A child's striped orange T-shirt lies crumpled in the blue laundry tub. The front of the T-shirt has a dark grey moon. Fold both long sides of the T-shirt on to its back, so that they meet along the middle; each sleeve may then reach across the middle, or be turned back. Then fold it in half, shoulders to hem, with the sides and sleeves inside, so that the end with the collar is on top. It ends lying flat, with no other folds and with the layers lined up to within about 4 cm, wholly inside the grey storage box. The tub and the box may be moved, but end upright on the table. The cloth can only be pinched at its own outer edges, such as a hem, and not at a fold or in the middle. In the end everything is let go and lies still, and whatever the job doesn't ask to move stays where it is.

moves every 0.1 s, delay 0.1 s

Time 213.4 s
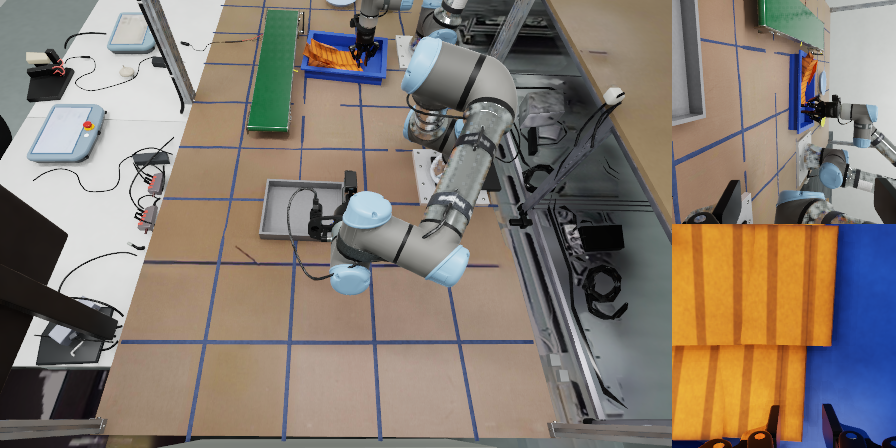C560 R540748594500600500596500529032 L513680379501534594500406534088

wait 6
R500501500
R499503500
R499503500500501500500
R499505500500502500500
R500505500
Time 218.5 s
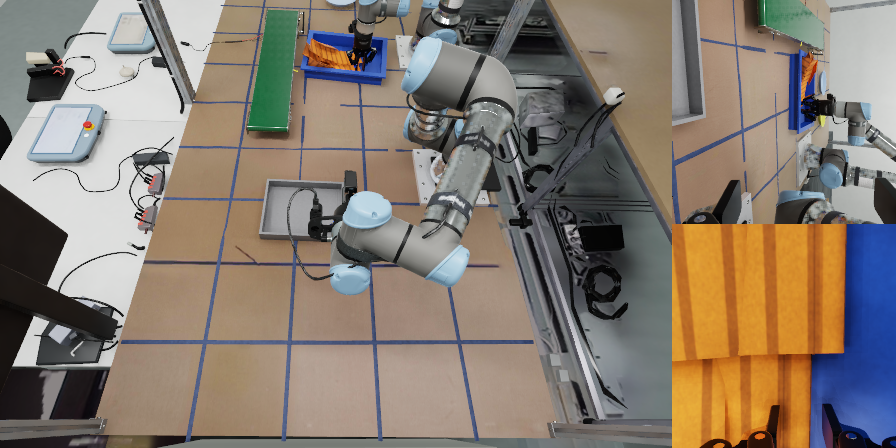C560 R538754594500600500597500523031 L513680379501534594500406534088

hold
R501499500500500500483
R501500500500500500488
R500500500500500500488
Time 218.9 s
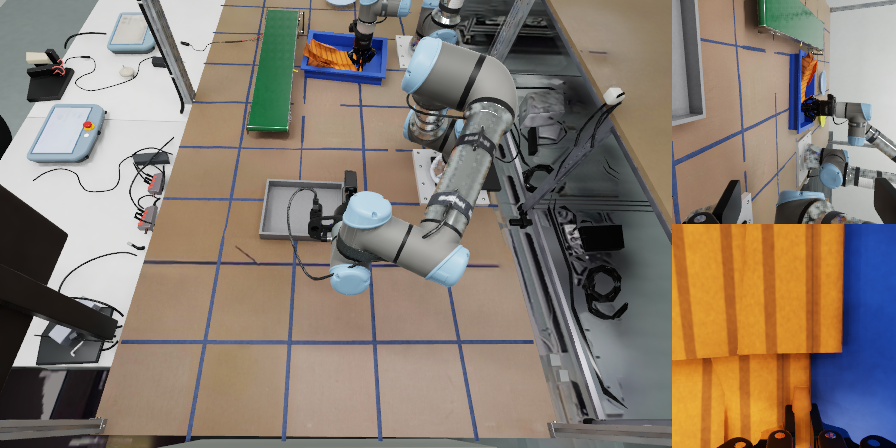C560 R538754594500600500597500523012 L513680379501534594500406534088

R500500500500500500488
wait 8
R497476501
R494452502
R492429503
R490414504
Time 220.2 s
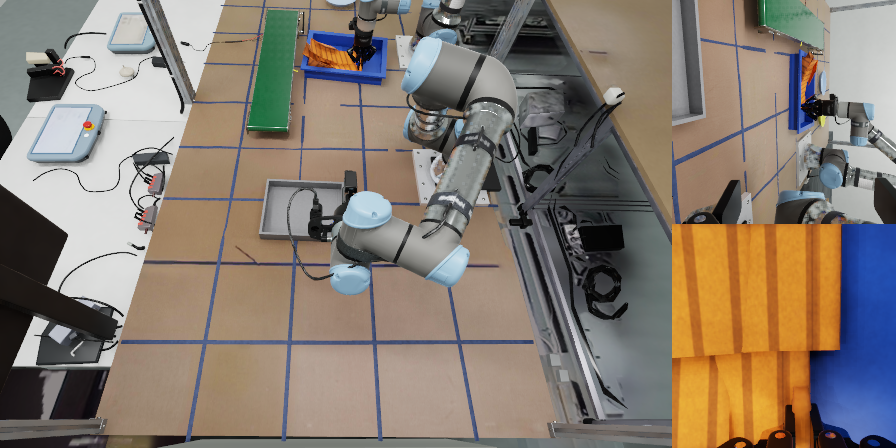C560 R537747594500600500597500523012 L513680379501534594500406534088

R493430503
R493426503499500499490
R493422503
R491414503497503499490
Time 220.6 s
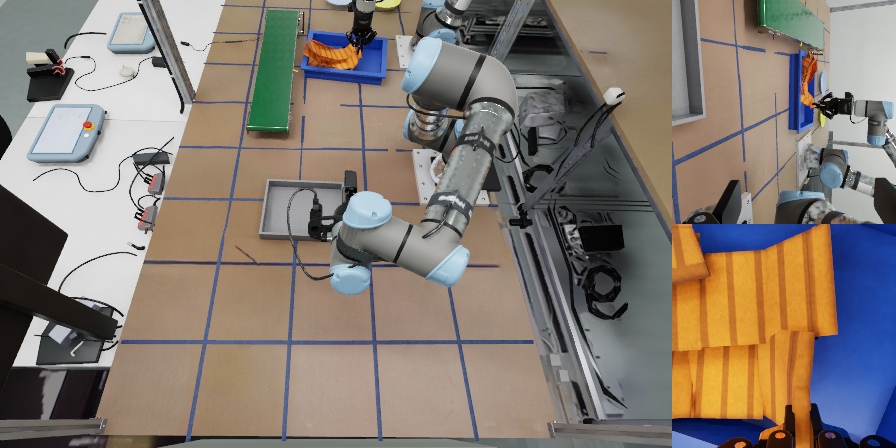C560 R535731594500600500597500523012 L513680379501534594500406534088

R490407503496504499490
R493427503496504500490
R493425503495506499490
R493422503493508499490
